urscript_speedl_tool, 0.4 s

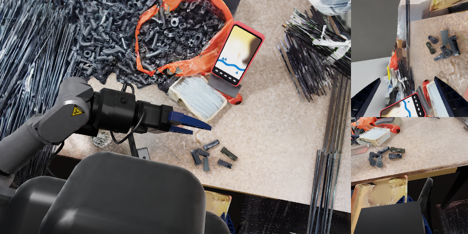R 120 1032 -88, 10 53 84, 95 22 -24, 4. L 47 918 122, 93 33 -16, -33 95 3, 102. Camera 1032, 0 99 16, 100 0 0

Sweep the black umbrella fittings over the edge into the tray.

speedl(in_tool([-0.011, 0.003, 0.014, 0.00, 0.00, 0.00]), a=5) # right
rq_move(255) # right
speedl(in_tool([0.001, 0.007, 0.028, -0.02, 0.03, 0.05]), a=5) # left
rq_move(0) # left
